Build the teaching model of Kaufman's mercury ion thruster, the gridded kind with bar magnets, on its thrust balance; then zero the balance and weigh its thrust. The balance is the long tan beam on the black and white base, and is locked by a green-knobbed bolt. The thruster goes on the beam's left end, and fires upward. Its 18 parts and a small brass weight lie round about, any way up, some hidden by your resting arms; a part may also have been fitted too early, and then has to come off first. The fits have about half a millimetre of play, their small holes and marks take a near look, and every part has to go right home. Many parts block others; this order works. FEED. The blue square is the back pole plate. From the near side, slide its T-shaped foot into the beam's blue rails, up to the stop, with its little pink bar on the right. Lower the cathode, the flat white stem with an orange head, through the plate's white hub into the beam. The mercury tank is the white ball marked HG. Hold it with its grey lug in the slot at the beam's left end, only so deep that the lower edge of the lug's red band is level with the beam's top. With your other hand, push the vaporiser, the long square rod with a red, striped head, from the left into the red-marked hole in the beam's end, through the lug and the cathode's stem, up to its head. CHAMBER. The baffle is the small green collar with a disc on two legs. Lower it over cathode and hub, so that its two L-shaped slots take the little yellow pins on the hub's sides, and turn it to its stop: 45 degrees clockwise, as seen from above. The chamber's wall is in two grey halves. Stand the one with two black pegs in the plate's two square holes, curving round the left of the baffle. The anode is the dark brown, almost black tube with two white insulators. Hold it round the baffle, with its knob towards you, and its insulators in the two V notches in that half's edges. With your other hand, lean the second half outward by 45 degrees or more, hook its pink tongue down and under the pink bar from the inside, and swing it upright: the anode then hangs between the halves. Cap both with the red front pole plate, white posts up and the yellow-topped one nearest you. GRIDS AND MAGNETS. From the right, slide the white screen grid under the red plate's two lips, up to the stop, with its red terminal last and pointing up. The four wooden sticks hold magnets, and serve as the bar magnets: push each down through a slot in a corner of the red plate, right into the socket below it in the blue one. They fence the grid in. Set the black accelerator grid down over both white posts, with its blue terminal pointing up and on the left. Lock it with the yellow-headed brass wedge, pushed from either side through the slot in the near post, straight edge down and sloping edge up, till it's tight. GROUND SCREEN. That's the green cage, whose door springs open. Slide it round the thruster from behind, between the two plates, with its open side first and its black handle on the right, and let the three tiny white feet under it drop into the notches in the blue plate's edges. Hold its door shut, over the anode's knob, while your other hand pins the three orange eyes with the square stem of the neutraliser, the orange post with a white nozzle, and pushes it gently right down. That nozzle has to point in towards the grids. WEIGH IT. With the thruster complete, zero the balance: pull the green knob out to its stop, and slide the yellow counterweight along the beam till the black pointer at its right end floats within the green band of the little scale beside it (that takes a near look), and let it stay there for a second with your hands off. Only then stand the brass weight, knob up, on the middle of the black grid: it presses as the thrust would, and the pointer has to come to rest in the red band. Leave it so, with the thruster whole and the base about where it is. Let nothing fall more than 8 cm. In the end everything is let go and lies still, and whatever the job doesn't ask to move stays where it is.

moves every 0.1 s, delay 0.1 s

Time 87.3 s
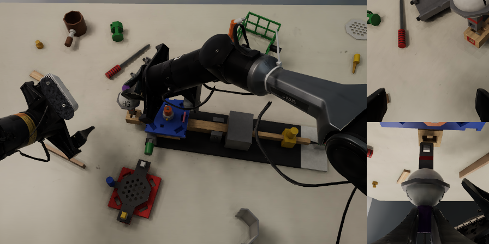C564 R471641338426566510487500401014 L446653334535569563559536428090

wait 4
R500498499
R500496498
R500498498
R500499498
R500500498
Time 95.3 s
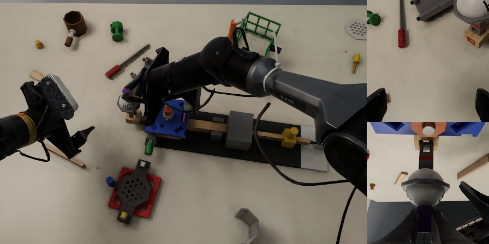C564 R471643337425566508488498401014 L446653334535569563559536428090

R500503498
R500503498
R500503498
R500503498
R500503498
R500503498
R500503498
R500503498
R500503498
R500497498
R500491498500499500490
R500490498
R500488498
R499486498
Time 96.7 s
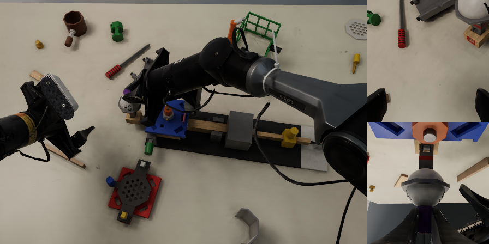C564 R471644337426567508488498401014 L446653334535569563559536428090

R499486498
R499488499
R499489499
R499488499
R499488498
R499488498
R499488498
R499487498
R499488499
R499489499
R499489499
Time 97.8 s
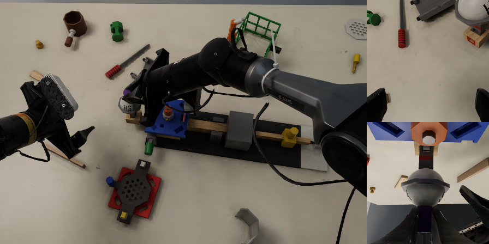C564 R471644337426567508488498401014 L446653334535569563559536428090

R500490499
R500492499
R500494500
R499497501
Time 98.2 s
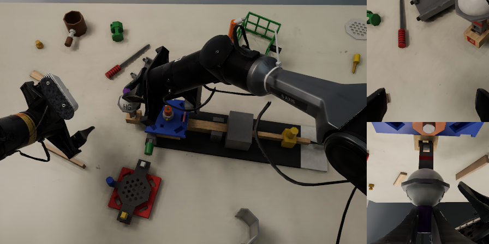C564 R471642337426567507489499401014 L446653334535569563559536428090

hold
hold
hold
hold
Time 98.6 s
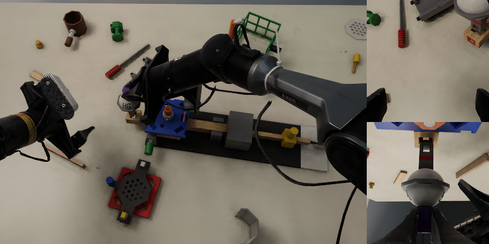C564 R471642337426566507489499401014 L446653334535569563559536428090

R500502501499501500490
R500503501
R500505501
R500507501
R501509501
R500511501
R501511501
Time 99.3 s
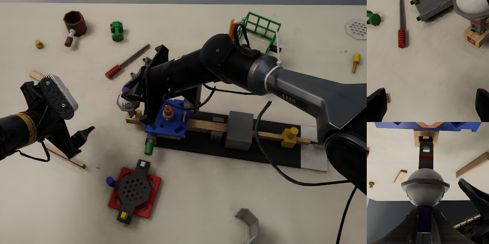C564 R471641337425566508489499401014 L446653334535569563559536428090

R501512501
R502512500
R502511500
R502510500
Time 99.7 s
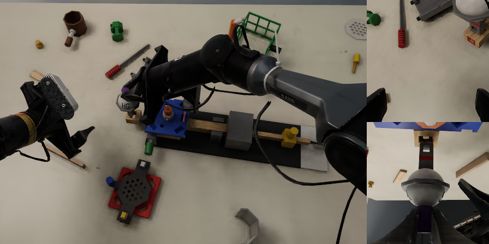C564 R470642337425566507489499401014 L446653334535569563559536428090

R502510500
R501509500
R501505501
R501506500
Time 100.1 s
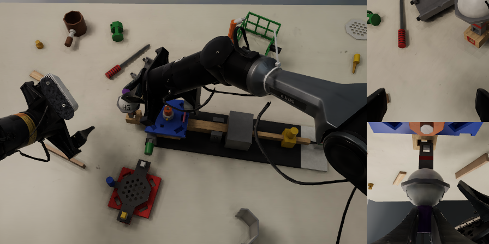C564 R471643337425566507489498401014 L446653334535569563559536428090

R501505500
R501505500
R501504500
R501504500
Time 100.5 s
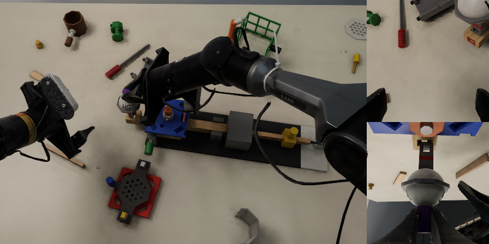C564 R471643337425566507488497401014 L446653334535569563559536428090

R500504500
R500503500
R501503500
R500503500
R500503500
R500503500
R500503500
R500502500
R500502500
R500502500
R501502501
R500502501
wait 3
R500499498501501499490
R500496497
R501497500502502499490
R501497502
R501497503
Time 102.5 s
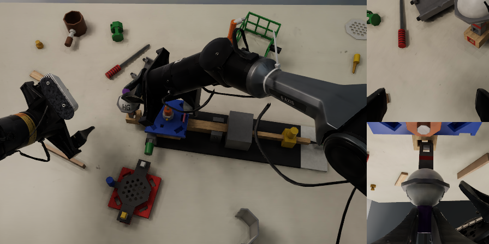C564 R471643337425566509486497401015 L446653334535569563559536428090

R500497503
R500497503
R499496503
R498491500
